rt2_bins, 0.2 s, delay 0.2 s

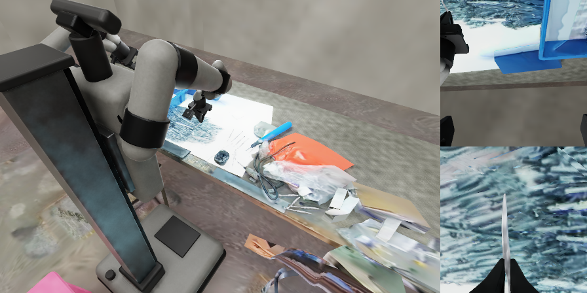R 447 94 62, 1 -1 -100, -3 100 -1, 4. L 276 249 362, 57 1 -82, 1 100 2, 89. Camera -274 -513 775, 60 41 -69, 57 -82 0

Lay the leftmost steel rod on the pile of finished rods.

0 126 136 129 128 128 129 255 128 128 128 128 128 128 3
